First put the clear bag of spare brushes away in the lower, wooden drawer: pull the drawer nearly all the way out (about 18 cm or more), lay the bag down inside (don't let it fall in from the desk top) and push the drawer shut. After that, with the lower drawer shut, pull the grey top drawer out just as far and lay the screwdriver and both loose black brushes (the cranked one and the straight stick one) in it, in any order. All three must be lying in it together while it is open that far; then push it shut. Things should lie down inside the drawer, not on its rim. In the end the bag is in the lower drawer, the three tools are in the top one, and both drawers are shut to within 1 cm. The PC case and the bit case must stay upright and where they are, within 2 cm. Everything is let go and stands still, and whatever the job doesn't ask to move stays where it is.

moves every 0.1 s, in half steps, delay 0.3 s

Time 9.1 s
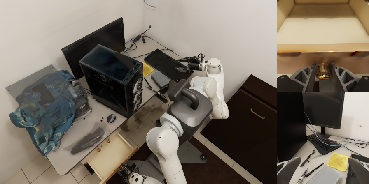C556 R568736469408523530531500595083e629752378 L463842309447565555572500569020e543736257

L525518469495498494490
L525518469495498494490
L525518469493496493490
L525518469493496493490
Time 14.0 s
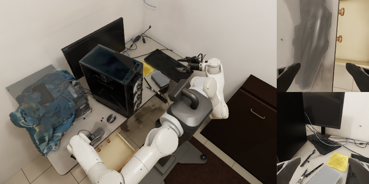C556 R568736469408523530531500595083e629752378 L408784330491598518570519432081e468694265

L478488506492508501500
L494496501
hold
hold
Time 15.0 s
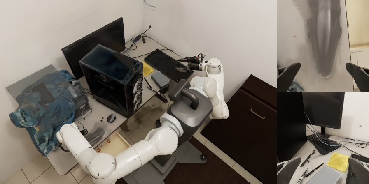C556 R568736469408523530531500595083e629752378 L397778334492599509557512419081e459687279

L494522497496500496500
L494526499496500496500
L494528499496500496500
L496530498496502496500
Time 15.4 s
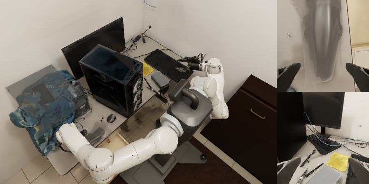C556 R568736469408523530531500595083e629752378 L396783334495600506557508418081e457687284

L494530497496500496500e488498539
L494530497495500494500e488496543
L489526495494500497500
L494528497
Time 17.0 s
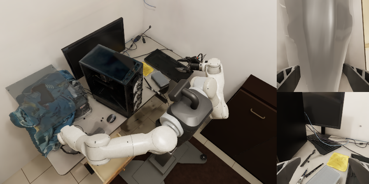C556 R568736469408523530531500595083e629752378 L394800334500600500557500418064e452689301

L554440479
L580442470
L594444469502500498490
L592442473
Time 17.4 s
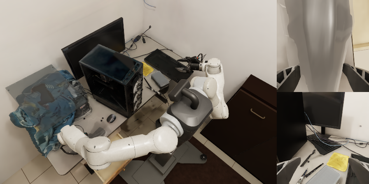C556 R568736469408523530531500595083e629752378 L397793331499600499558500418064e454686293

L588442476
L588440478504500500490e590662391
L586438480e589652421
L585436486508500501490
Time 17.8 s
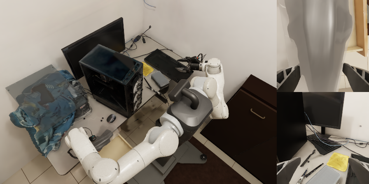C556 R568736469408523530531500595083e629752378 L415781321500600498559499419064e466686270

L573440465e562472452
L576450459e562456454
L551464469e541464470
L525482484e517480488
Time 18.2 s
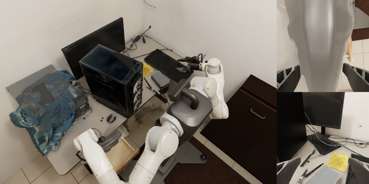C556 R568736469408523530531500595083e629752378 L430771317500600501559501419064e480705255

L508496497
hold
hold
hold
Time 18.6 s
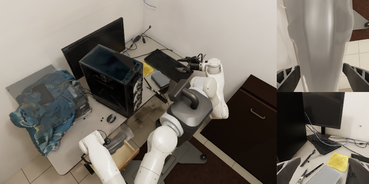C556 R568736469408523530531500595083e629752378 L438766313500600500559501419064e487700250

L500502500500498500490e498500500
L498508496e500502500
L493518493500496500490e502508500
L487526489502492500490e502512500
L485534487502492500490e504516500
L482542484500492500490e504520500
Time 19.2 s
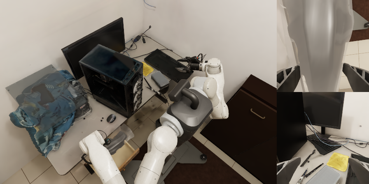C556 R568736469408523530531500595083e629752378 L438767312500600500560500420064e487701250

L482550484502492500490e504524500
L484558483502490500490e506526501
L489564485502490500490e506528501
L491568487502494500490e504530504
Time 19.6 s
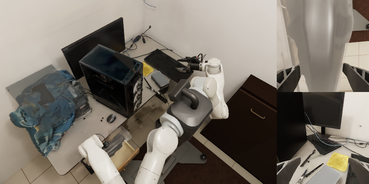C556 R568736469408523530531500595083e629752378 L435775310500600501564501423064e488704250

L493572489500496500490e503534506
L497576494e499534510
L502578500e497534512
L504578502e497534514
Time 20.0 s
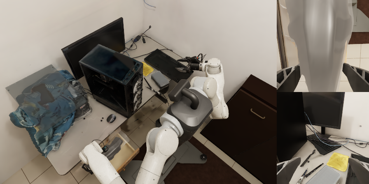C556 R568736469408523530531500595083e629752378 L433789307500600502568502427064e489710250

L507576507500502498490e494534517
L509572511e492532519
L507568513498506500490e492530519
L509562513498508500490e492528519
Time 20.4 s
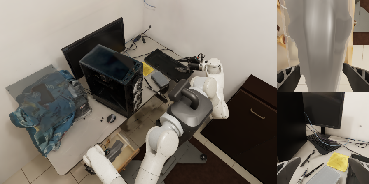C556 R568736469408523530531500595083e629752378 L434807307500600502568501426064e488718253

L509556515500508500490e492524517
L509550515498508500490e492520517
L507540513498508500490e491518515
L503530512500506502490e493512513
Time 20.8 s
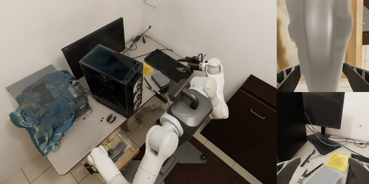C556 R568736469408523530531500595083e629752378 L436819310501600501564501423064e487723256

L503522508500504502490e495508509
L502514504e497506506
L498506500e498504504
hold
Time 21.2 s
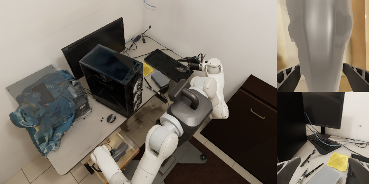C556 R568736469408523530531500595083e629752378 L438827313500600501560500420064e485726259

hold
hold
hold
hold
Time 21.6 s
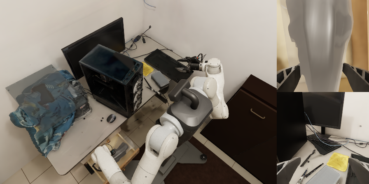C556 R568736469408523530531500595083e629752378 L438828313500600500560500420064e485728260

L500512500
L500524502
L500530500
L498528500
L498526500
L500528500
L500528500
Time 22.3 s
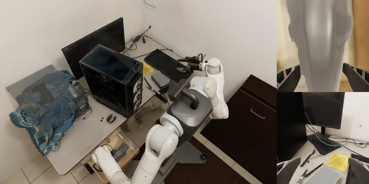C556 R568736469408523530531500595083e629752378 L437833313500600501560501420064e486731261

L500528500
L498528500
L500530498
L500522498
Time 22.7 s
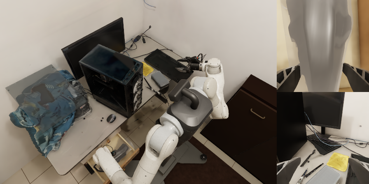C556 R568736469408523530531500595083e629752378 L437839314500600501560501420064e487735264

L500520498
L498524500
L502530498
L500528498
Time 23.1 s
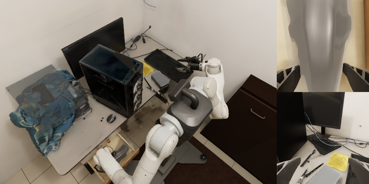C556 R568736469408523530531500595083e629752378 L437844314500600501560501420064e487738266

L500516498498500498514
L500504498498500500512
L500500498500500500509
hold
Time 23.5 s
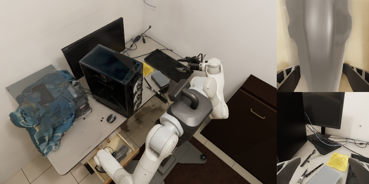C556 R568736469408523530531500595083e629752378 L437849314500600500560500420064e488741269

hold
hold
L500470498
L500440498
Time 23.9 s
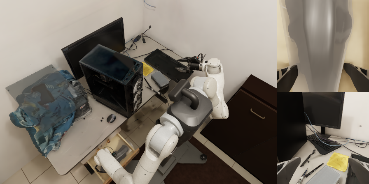C556 R568736469408523530531500595083e629752378 L437849314500600500560500420074e487740269

L506430497506494501481
L519436492512486499481
L530452481516480499490
L532466479520474500500
L538474474520472498500
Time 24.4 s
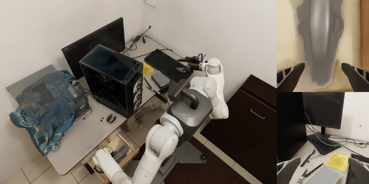C556 R568736469408523530531500595083e629752378 L439836312501600504565503424057e489732261

L536472473520472498500
L535472471520472498500
L538474472522472496500
L536474473522472498500
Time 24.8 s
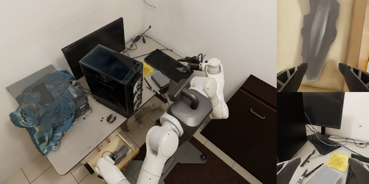C556 R568736469408523530531500595083e629752378 L444830308499598518578512438056e495723252

L534472473520470498500
L534472475522470498500
L532470475522472500500
L528476477518476498500
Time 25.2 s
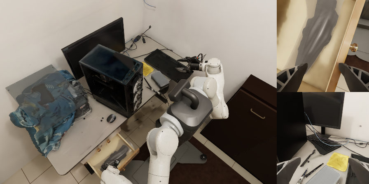C556 R568736469408523530531500595083e629752378 L451825302495594532589519459056e511719246

L520480482514480499500
L509488491508490499500
L504496500
Le508506503
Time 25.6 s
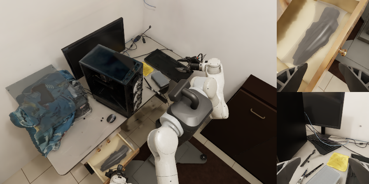C556 R568736469408523530531500595083e629752378 L457820296488589544596522481056e526718244

Le508506503
hold
hold
hold
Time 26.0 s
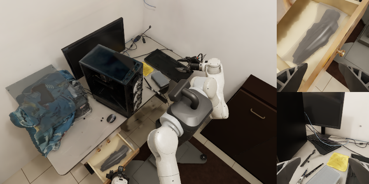C556 R568736469408523530531500595083e629752378 L458819296488588546596522484056e529718244

L500504500504492502484
L500510500510484501484
L506520497516478497492
L506524495520472496500
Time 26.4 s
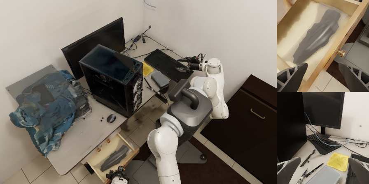C556 R568736469408523530531500595083e629752378 L458819296487588546596523485052e530719245

L505526493522470498500
L505528493520470498500
L505528493520470496500
L506526495522470496500
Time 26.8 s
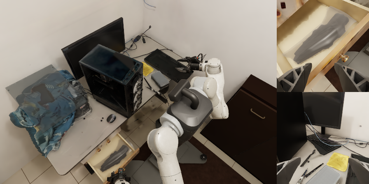C556 R568736469408523530531500595083e629752378 L458822296479581554597523504041e536723247

L505526493520470498500
L505528493520470498500
L506528495522470496500
L506528495522470496500
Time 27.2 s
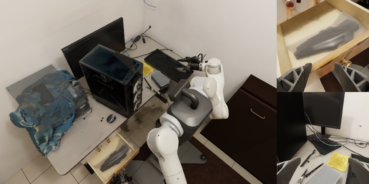C556 R568736469408523530531500595083e629752378 L459826295467573560594519529041e541729252

L506526495520470498500
L506526497520470498500
L504522500522472496500
L500520502522472496500
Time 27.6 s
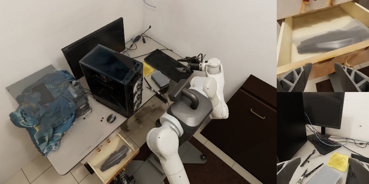C556 R568736469408523530531500595083e629752378 L459831294454564562585512551041e546735257

L493516511512482497500
L488512519504494498500
L482506524
L482506524502498500500
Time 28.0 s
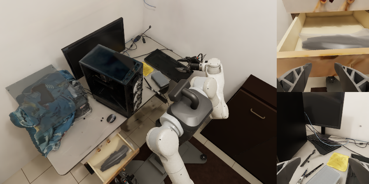C556 R568736469408523530531500595083e629752378 L459835294443556560573502568041e549740263

L480504524
L477502532
L475498536
L475496536
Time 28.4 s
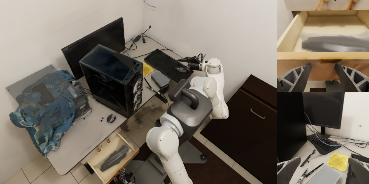C556 R568736469408523530531500595083e629752378 L456837296442556559571500570040e548742265

L473494537
L472492539
L471492537
L473492537
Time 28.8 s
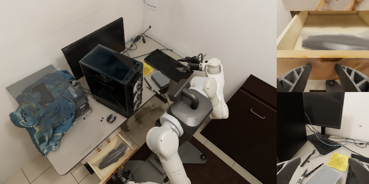C556 R568736469408523530531500595083e629752378 L452838300442557558571500570040e546745266

L473492537
L477492534
L475492534
L473492537
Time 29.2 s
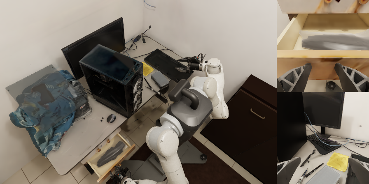C556 R568736469408523530531500595083e629752378 L447838305442557559571500570040e543747267

L473492537
L473490537
L473490537
L474490539
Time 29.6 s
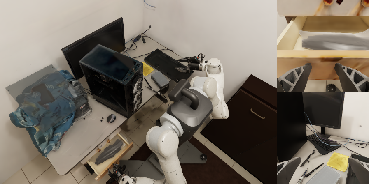C556 R568736469408523530531500595083e629752378 L444838308442557559571500570040e541748268

L472490539
L477490534
L477490534
L473490537
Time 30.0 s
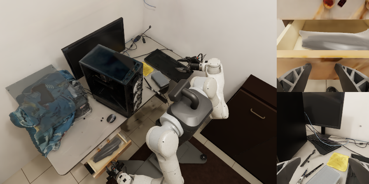C556 R568736469408523530531500595083e629752378 L439838313442557558571500570040e538750270

L472490539
L473490537
L473490537
L473490537
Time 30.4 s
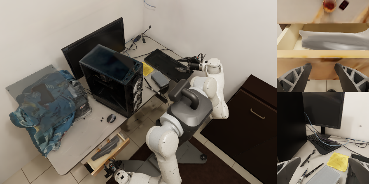C556 R568736469408523530531500595083e629752378 L435838317442557558571500570040e536752271

L474490539
L477490534
L477490534
L475490534
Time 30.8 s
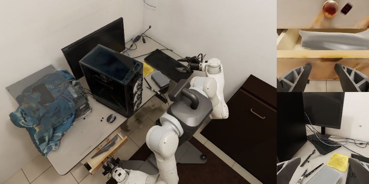C556 R568736469408523530531500595083e629752378 L432838320442557558571500570040e533754273

L473488537
L473488537
L475488536
L477488534
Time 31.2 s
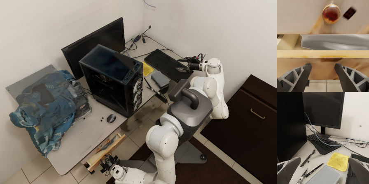C556 R568736469408523530531500595083e629752378 L428838324442557558571500570040e530756275

L479488532
L479488530
L481488530
L484488526
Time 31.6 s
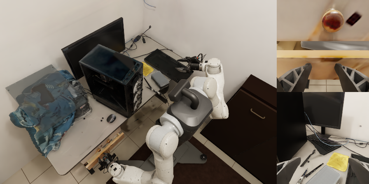C556 R568736469408523530531500595083e629752378 L424838328442557558571500570040e527757277

L486488525
L484488526
L484488526
L486488525
